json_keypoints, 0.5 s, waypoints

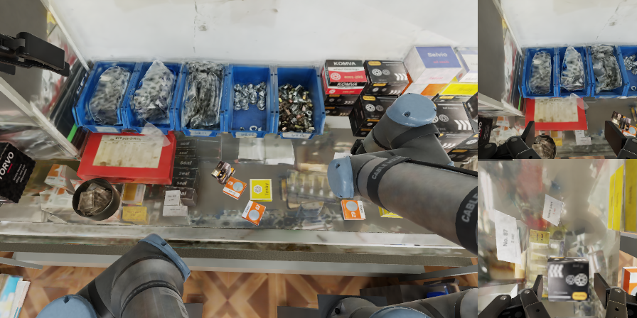R 395 -333 20, 0 0 -100, -100 0 0, 67. L 376 321 432, 48 -3 -87, -4 -100 1, 88. Camera 58 -10 734, 48 2 -88, 3 -100 -1
{"right": {"points": [395.5, -332.7, 139.9, 438.9, -332.8, 19.9, 352.0, -332.7, 19.9]}, "left": {"points": [318.0, 324.7, 537.2, 374.1, 267.6, 432.8, 378.2, 375.1, 431.7]}}

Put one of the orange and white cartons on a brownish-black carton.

{"right": {"points": [395.2, -332.6, 160.3, 439.4, -332.7, 40.3, 351.0, -332.6, 40.3]}}
